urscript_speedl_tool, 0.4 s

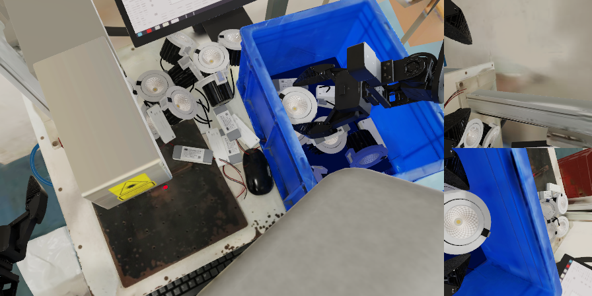R 145 698 325, -74 66 12, 11 -5 99, 91. L -410 666 161, -19 28 94, 98 -2 20, 92. Camera 817, 0 95 31, 100 0 0

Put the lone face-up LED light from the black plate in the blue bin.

speedl(in_tool([0.047, -0.001, -0.102, 0.00, 0.00, 0.00]), a=5) # right
rq_move(0) # right
speedl(in_tool([0.000, 0.000, 0.000, 0.00, 0.00, 0.00]), a=5) # left
rq_move(0) # left
